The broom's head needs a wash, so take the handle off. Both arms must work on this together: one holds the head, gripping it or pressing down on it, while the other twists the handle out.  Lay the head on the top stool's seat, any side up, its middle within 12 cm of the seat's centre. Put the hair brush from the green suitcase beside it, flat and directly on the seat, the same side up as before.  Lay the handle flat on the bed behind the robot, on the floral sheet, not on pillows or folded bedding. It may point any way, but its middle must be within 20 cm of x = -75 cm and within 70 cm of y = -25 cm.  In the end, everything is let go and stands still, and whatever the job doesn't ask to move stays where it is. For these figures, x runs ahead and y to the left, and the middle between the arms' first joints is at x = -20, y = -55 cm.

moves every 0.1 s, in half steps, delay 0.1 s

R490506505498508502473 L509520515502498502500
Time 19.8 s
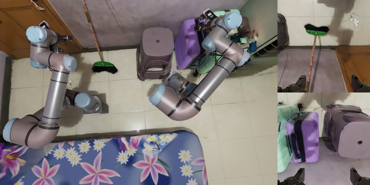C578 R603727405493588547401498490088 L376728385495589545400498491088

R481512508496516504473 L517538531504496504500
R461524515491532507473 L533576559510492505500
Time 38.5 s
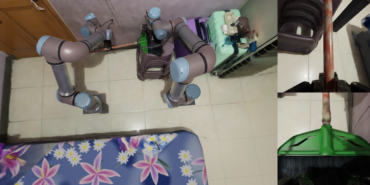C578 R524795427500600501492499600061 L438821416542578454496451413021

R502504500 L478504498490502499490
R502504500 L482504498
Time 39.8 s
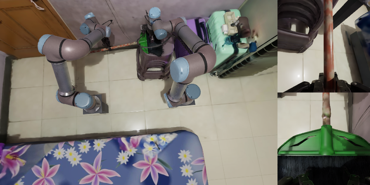C578 R524795427500600501492499600061 L435822416542575448495445416021

R502504500
R502504500
R502504500
R502504500 L476504500
L449510496
L401512490500498502490
L358512482498496504490
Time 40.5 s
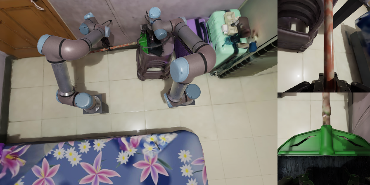C578 R524795427500600501492499600061 L433822416542575449495445417021

R502502500 L325496471495490510490
L302480461491484515490
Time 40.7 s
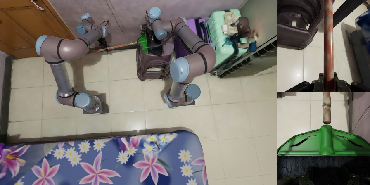C578 R524795427500600501492499600061 L425823415542575449496445417021

R504482500 L291462452488478519490
R504462500 L287448446486474521490
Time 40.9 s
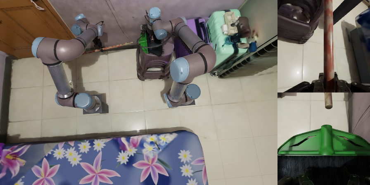C578 R524795427500600501492499600061 L414822413541575449500444417021

R508424499 L286438442484470523490
R510386503 L288432440484470525490
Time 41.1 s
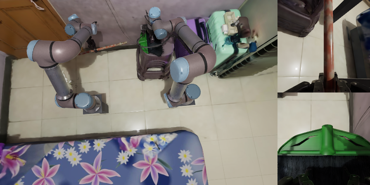C578 R524794427500600499492500600061 L401819410541576449507441419021

R532360501 L290426436484468525490
R554348497504502498500 L291424432482466528490
